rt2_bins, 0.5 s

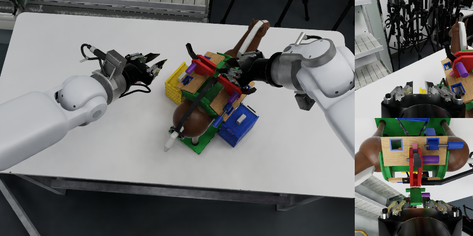R 611 -134 311, 42 57 -71, -81 59 0, 24. L 671 23 242, 67 -50 -55, -61 -79 -2, 24. Camera 184 -41 1081, 35 1 -94, 4 -100 0

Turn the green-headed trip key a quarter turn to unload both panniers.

0 128 127 128 128 128 129 142 128 128 128 128 128 128 182
